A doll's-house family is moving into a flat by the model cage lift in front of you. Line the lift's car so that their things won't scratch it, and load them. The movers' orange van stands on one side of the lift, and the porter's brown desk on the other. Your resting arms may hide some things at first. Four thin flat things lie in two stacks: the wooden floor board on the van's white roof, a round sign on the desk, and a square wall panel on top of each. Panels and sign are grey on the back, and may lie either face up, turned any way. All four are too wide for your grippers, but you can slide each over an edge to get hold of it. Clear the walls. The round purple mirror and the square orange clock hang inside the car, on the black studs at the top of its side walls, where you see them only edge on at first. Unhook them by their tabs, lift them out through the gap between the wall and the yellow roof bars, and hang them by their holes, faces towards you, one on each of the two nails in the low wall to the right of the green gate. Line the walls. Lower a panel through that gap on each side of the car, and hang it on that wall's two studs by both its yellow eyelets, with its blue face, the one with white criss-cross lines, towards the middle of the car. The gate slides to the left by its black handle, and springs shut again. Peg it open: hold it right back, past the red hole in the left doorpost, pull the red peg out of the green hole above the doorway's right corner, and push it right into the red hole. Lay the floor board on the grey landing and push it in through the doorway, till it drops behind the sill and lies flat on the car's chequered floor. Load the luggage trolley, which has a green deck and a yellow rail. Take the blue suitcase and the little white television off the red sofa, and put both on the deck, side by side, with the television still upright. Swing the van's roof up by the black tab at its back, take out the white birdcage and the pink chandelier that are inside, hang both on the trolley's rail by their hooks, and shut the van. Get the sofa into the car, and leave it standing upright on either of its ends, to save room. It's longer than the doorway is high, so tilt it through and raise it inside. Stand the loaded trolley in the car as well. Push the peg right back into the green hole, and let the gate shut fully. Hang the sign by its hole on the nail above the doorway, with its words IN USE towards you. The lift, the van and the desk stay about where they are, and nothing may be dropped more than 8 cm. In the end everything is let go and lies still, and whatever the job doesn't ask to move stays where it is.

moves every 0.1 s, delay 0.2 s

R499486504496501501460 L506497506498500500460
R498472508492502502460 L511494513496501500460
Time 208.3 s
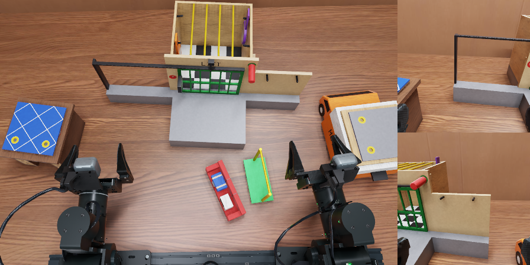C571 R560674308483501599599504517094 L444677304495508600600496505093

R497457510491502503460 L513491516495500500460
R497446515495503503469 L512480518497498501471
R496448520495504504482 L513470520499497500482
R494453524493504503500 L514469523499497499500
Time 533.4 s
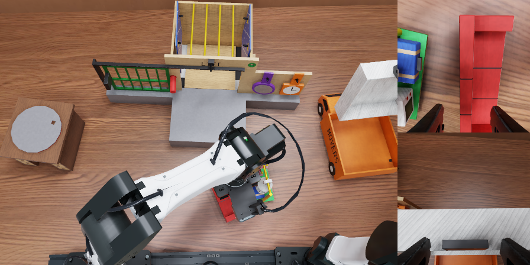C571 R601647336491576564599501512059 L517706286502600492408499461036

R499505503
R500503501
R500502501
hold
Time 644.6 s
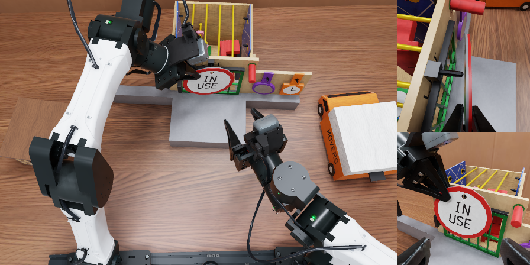C571 R518661316458512590591500542059 L498670343572569506511497401004

hold
hold
L500501500
L499502500
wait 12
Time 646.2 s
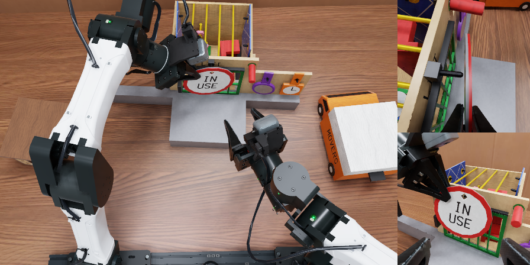C571 R518661316458512590591500542059 L498670343572569505511497401004

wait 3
L500499502
L500498505
L500498507
L500497509
L500494507
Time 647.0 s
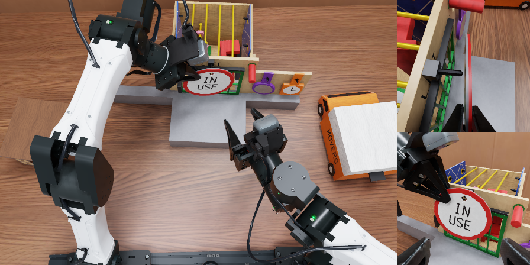C571 R518661316458512590591500542059 L498671343572570505511496401004

L499494507
L499494506
L499494506
L499494506
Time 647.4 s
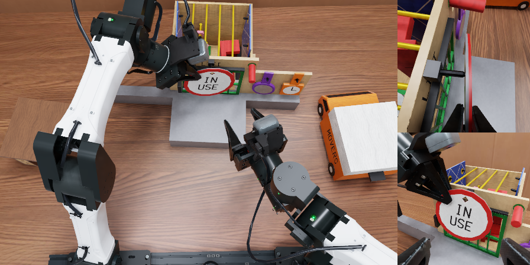C571 R518661316458512590591500542059 L498671343572569503510494401004

L499494506
L499494506
L499494506
L499495506
L499498503
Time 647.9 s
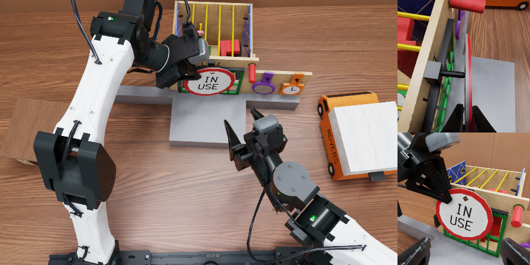C571 R518661316458512590591500542059 L498671343572569503509495401004

L499498502
L499498501
L500498501
L500498501
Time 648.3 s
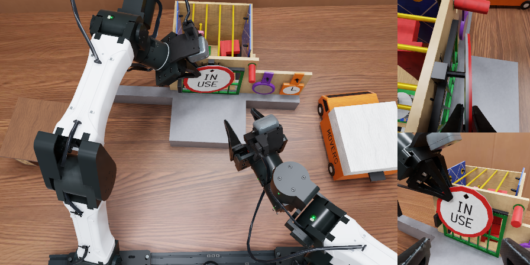C571 R518661316458512590591500542059 L498670344571570504510496401004

L500498501
L500498501
L500498501
L500498501
L500498500
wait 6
L500499502
L500500504
L500501506
L502503505
L501503503
L501502500
L501502499498500500514
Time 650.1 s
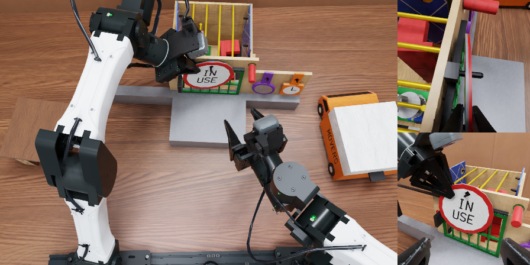C571 R518661316458512590591500542059 L498670347571570506511498401004

L501502499498500500514
L501502499498500500510
L500505498
L500506498
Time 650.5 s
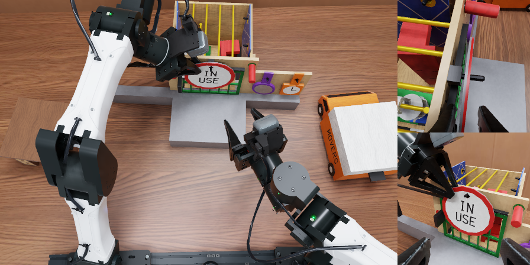C571 R518661316458512590591500542059 L498669347572569506511498401016

L499507498
L493501497497500502500
L487496497497500502500
L482492497
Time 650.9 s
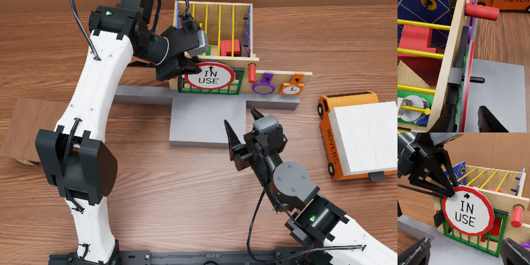C571 R518661316458512590591500542059 L498668347573569507511498401016

L480491497
L481493486
L484495478
L487496474
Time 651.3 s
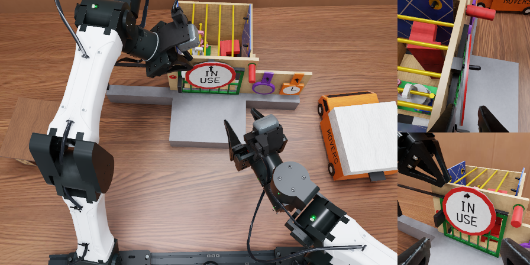C571 R518661316458512590591500542059 L493664347572569507513497401016

L491492470
L495492471502502501500
L496496472
L497498477
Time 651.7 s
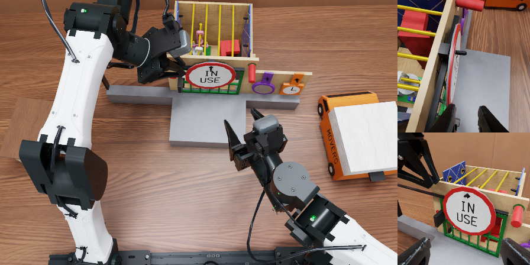C571 R518661316458512590591500542059 L490663343572569506513495401016

L498500480
L498500482
L498500482
L498499482
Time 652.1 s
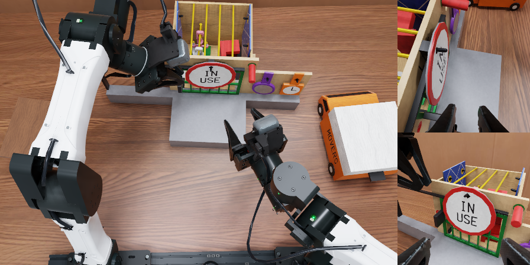C571 R518661316458512590591500542059 L489662337572569506512495401016

L499499482
L499499485
L499500488
L499501490
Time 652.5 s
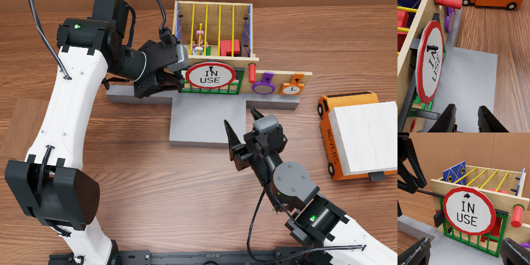C571 R518661316458512590591500542059 L489662334572569506512496401016

L499501490
L499501490
L499501490
L499501490
L499501490
L500501490
L500500492
L499500495
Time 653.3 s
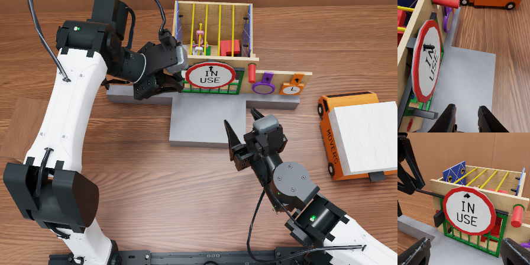C571 R518661316458512590591500542059 L488662333572569506512495401016

L499501496
L499502497
L499502497
L499502497
L499502497
L499502496
L499501497
L499500498
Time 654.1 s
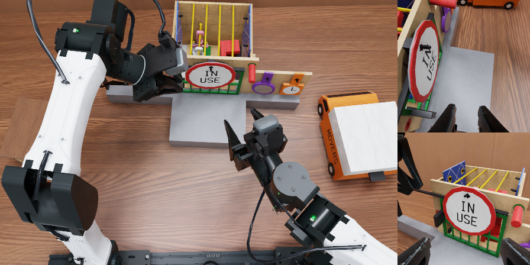C571 R518661316458512590591500542059 L488662332572569505512496401016

hold
hold
hold
hold
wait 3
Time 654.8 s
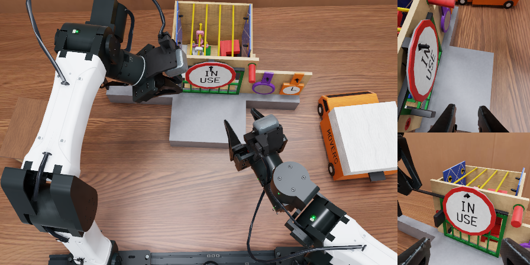C571 R518661316458512590591500542059 L488662332572569506511497401016

hold
hold
hold
hold
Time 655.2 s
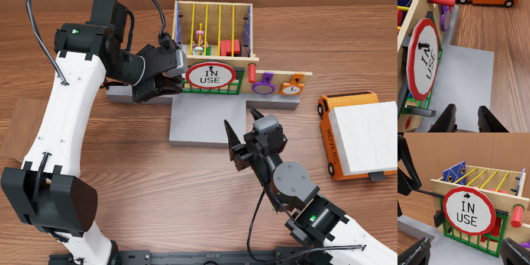C571 R518661316458512590591500542059 L488662332571570506511497401016

hold
hold
hold
hold
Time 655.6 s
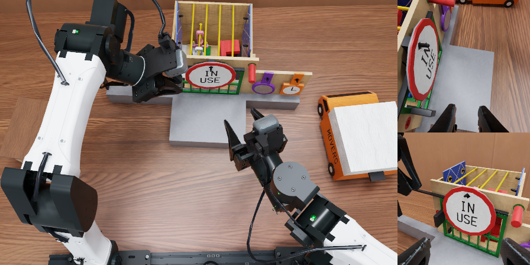C571 R518661316458512590591500542059 L488662332571570506511497401016

done
